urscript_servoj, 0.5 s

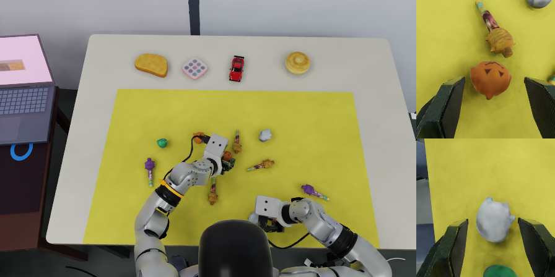R joints -16 -71 16 -42 34 49 46, 186 -104 38, 9 59 -80, 98 -19 -3, 46. L joints -59 22 -32 12 -70 59 25, 370 -17 38, 55 -46 -70, -50 -85 17, 51. Camera -10 42 972, 43 -1 -90, -2 -100 0
servoj([-0.2861, -1.2448, 0.2790, -0.7377, 0.5858, 0.8633, 0.8028]) # right
rq_move(107) # right
servoj([-1.0369, 0.3852, -0.5529, 0.2061, -1.2239, 1.0260, 0.4385]) # left
rq_move(91) # left

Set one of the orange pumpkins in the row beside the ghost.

servoj([-0.4188, -1.4455, 0.1648, -0.6432, 0.6807, 1.0073, 0.9591]) # right
rq_move(104) # right
servoj([-1.0500, 0.3441, -0.6242, 0.3315, -1.1205, 0.9227, 0.3361]) # left
rq_move(88) # left
